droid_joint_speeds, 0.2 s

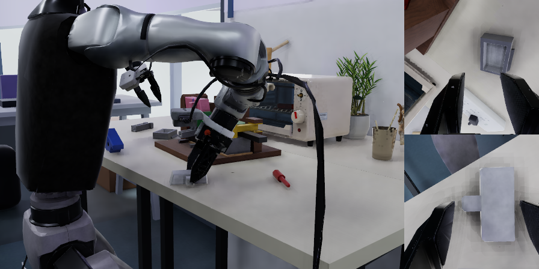R joints -78 -63 92 -2 14 -30 69, 172 -110 22, -45 23 -86, 45 89 0, 60. L joints -73 89 -70 38 28 -66 -26, 309 301 111, 43 -20 -88, -51 75 -42, 33. Camera -232 -733 236, 55 81 -19, 83 -56 0

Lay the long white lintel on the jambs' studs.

[0.05, 0.02, 0.02, -0.03, -0.08, 0.04, -0.08, 0.26, 0.00, 0.00, 0.00, 0.00, 0.00, 0.00, 0.00, 0.59]
